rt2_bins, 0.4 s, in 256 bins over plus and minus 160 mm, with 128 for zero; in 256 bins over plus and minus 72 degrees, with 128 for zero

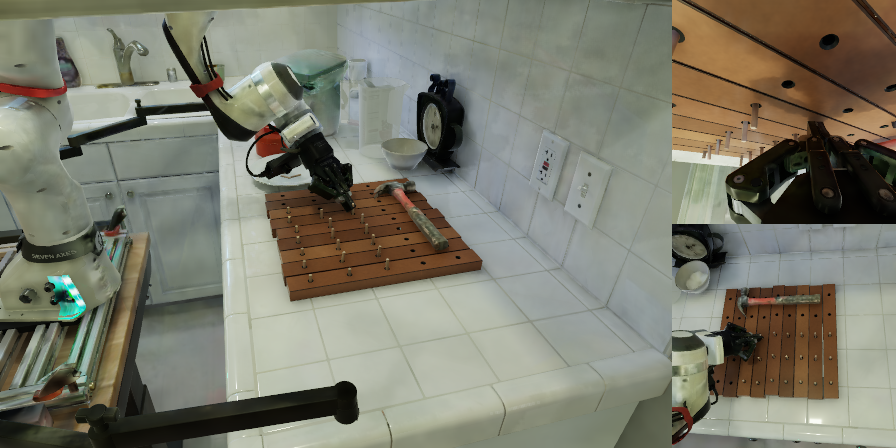R 559 15 40, 42 -55 -72, 80 60 0, 4. Camera 344 -796 500, 19 83 -52, 97 -23 0

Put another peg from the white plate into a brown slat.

0 128 128 127 128 128 128 254
